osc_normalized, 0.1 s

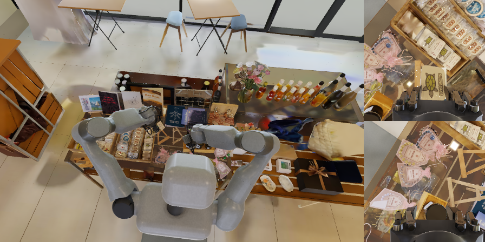R 441 -28 197, 21 17 -96, 82 50 27, 61. L 520 206 214, 20 -3 -98, 71 69 12, 47. Camera -127 -16 1395, 53 3 -85, 10 -99 3

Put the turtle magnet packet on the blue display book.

[-0.050, -0.057, -0.072, -0.044, 0.015, 0.280, -0.47, 0.143, -0.085, -0.016, 0.033, -0.002, -0.177, 0.11]
